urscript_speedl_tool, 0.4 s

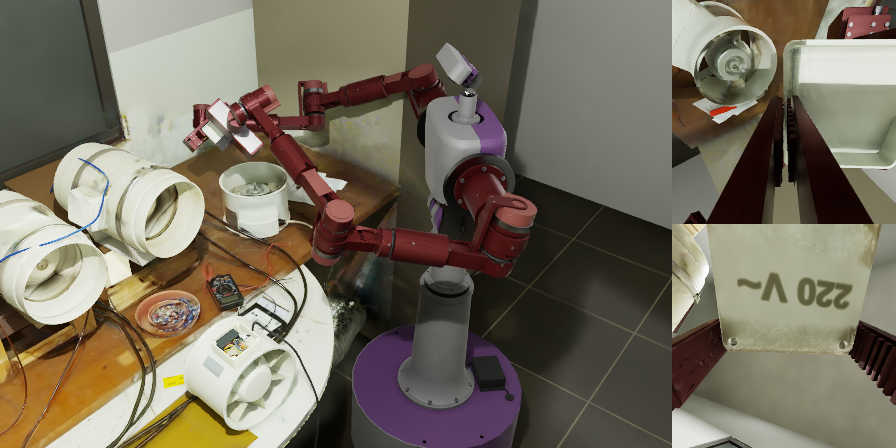R -335 839 1720, 29 -53 -80, 70 -45 56, 80. L -281 871 1680, -19 62 76, -70 -63 34, 2. Camera 1235, 0 56 83, 100 0 0

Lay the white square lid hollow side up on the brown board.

speedl(in_tool([0.001, 0.006, 0.004, 0.00, -0.01, -0.01]), a=5) # right
rq_move(0) # right
speedl(in_tool([0.000, 0.000, 0.000, 0.00, 0.00, 0.01]), a=5) # left
rq_move(255) # left
